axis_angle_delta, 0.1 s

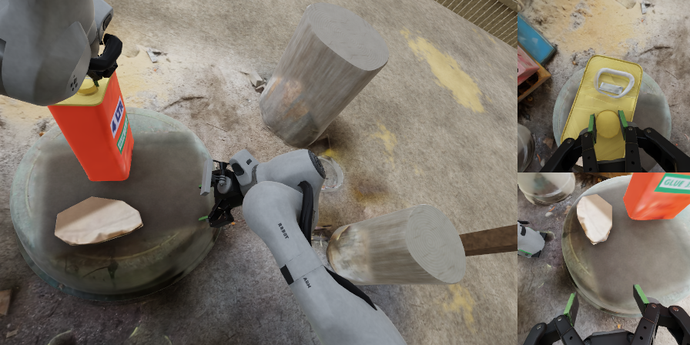R 505 99 386, -15 57 -81, 97 26 0, 88. L 656 425 538, 28 26 -92, 66 -75 -1, 40. Camera 292 112 1028, 48 -21 -85, 16 -93 32

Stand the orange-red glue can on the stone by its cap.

right position: 0.0 0.0 0.0; rotation: 0.88 0.44 -0.20 0.1
left position: 0.2 0.0 2.8; rotation: 0.35 -0.93 -0.12 1.4; gripper: 2.5
